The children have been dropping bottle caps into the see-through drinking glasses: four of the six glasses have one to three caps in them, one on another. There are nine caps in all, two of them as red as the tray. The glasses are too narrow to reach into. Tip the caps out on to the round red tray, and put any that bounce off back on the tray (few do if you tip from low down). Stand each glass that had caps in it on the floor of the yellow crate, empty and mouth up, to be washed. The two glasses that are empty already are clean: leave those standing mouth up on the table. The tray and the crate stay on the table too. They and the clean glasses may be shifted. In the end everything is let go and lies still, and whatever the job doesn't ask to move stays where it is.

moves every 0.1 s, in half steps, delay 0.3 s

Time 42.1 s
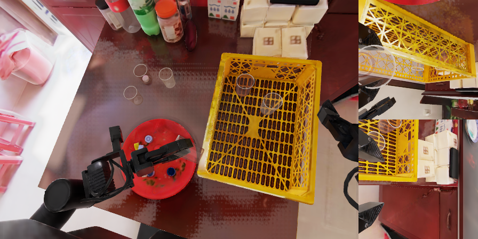C570 R577624295519562576597500476070e568513205 L484638276588534534532406511047e366605198

L596490545561542536490e564532669
L593504548561544536490e567512678
L594508550562546534490
L594516550560548533490
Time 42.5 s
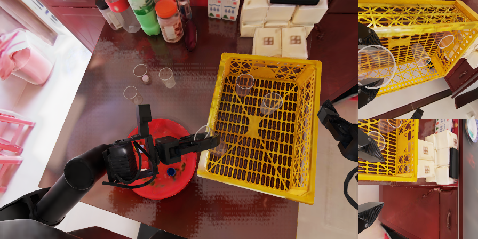C570 R577624295519562576597500476070e568513205 L502638281584548526555426461047e376615224

L597514547558550533490
L588522545553548530490
L583524540547546526490e587424618
L556546534535532519490e560440578
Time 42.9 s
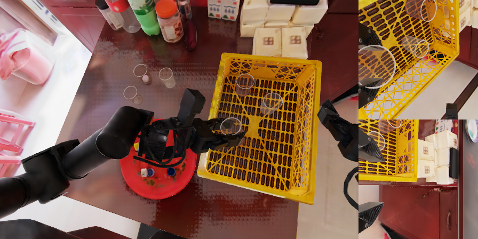C570 R577624295519562576597500476070e568513205 L520644288577560520548465419047e390613255

L539556528524520512490
L517570514512510507490
L508568506
L502556501
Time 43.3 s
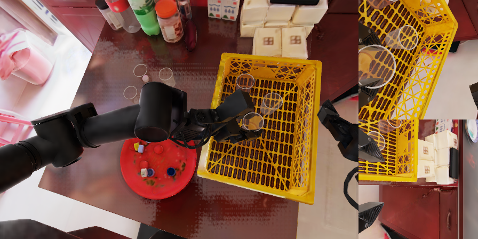C570 R577624295519562576597500476070e568513205 L533654293572568516525496403047e405603274

L501544498
L505522496
L504512499
L506502500
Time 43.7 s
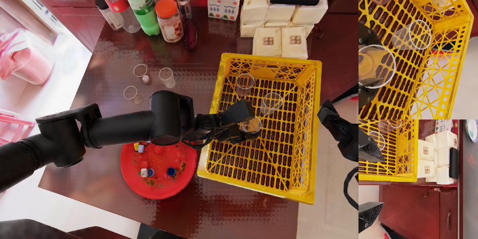C570 R577624295519562576597500476070e568513205 L534666295571569517522500403047e408602274

L504500501
hold
hold
hold
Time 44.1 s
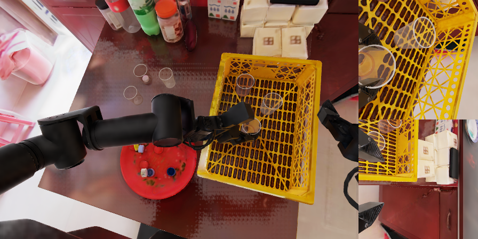C570 R577624295519562576597500476070e568513205 L535669295571569516522500403047e408602273

hold
hold
hold
hold
